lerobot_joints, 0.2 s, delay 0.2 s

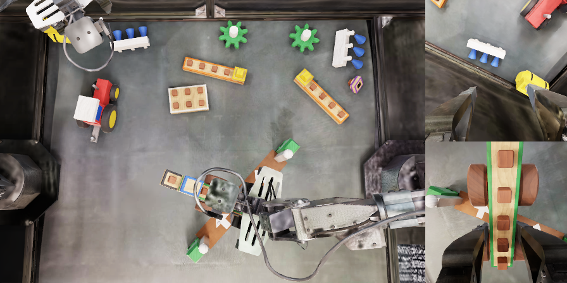R joints 10 -1 19 -8 51 35, -46 -55 153, 4 36 -93, 94 -32 -8, 31. L joints 55 3 2 -1 80 113, 326 240 196, 4 -6 -100, -51 86 -7, 64. Camera -6 -8 861, 12 1 -99, 0 -100 -1
{"right_j1.pos": 10.1, "right_j2.pos": -1.0, "right_j3.pos": 19.0, "right_j4.pos": -8.1, "right_j5.pos": 51.3, "right_j6.pos": 34.8, "right_grip.pos": 48, "left_j1.pos": 55.3, "left_j2.pos": 3.1, "left_j3.pos": 1.6, "left_j4.pos": -0.6, "left_j5.pos": 80.4, "left_j6.pos": 113.1, "left_grip.pos": 99}

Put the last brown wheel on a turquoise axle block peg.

{"right_j1.pos": 15.6, "right_j2.pos": -0.5, "right_j3.pos": 19.6, "right_j4.pos": -5.7, "right_j5.pos": 58.6, "right_j6.pos": 47.2, "right_grip.pos": 0, "left_j1.pos": 55.3, "left_j2.pos": 3.1, "left_j3.pos": 1.6, "left_j4.pos": -0.6, "left_j5.pos": 80.4, "left_j6.pos": 113.1, "left_grip.pos": 100}
